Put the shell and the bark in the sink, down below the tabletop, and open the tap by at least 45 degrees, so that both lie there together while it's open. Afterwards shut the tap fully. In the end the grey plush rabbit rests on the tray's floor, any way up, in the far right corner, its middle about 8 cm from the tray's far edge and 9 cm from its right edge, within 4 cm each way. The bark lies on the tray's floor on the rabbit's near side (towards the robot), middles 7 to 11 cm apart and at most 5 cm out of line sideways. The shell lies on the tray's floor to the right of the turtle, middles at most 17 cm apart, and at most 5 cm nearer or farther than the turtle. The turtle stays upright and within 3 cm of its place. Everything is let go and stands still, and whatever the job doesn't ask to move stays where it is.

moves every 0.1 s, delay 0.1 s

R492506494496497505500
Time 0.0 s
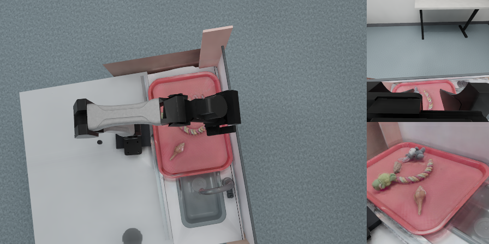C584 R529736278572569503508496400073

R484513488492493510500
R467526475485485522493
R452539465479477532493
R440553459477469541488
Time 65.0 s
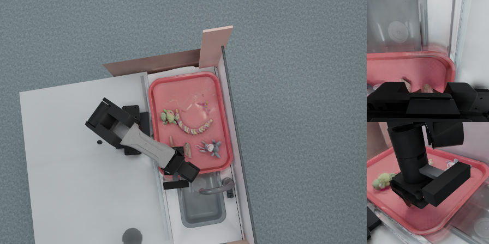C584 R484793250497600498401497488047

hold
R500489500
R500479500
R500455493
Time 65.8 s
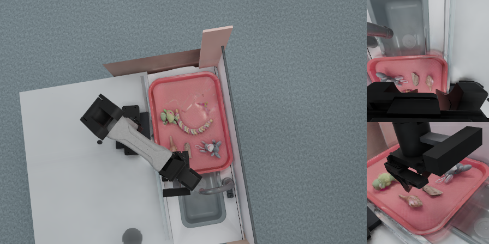C584 R486773242501600495400501491050

R483470489504496504500
R487484498504495504500
R491492501504496503500
R495496502502496502500
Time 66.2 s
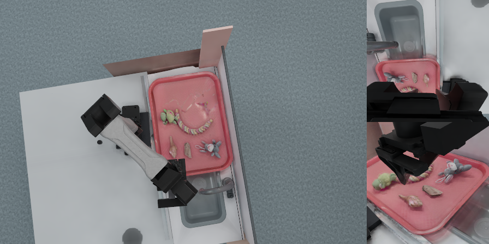C584 R482766239498600497401498489050

R498496501
R500496499
R501496499
R502497498
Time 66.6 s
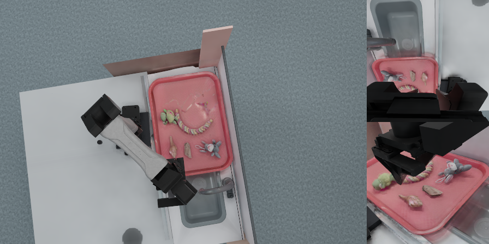C584 R482766240497600498401497488050

R502498499
hold
hold
hold
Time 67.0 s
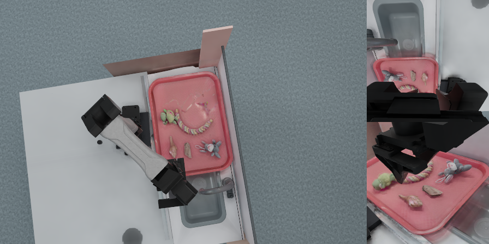C584 R482765240497600498401497487050

hold
hold
hold
hold
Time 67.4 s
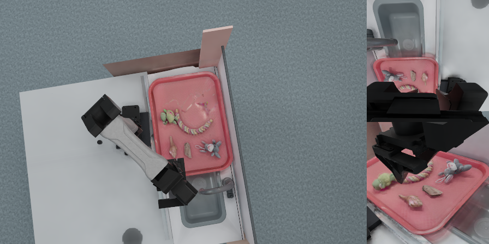C584 R482765240497600498401497487050

hold
hold
hold
hold
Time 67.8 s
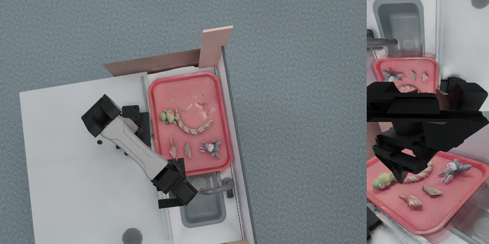C584 R482765240497600498401497487050

hold
hold
hold
hold
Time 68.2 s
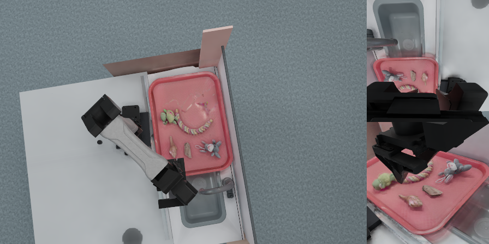C584 R482765240497600498401497487050

done
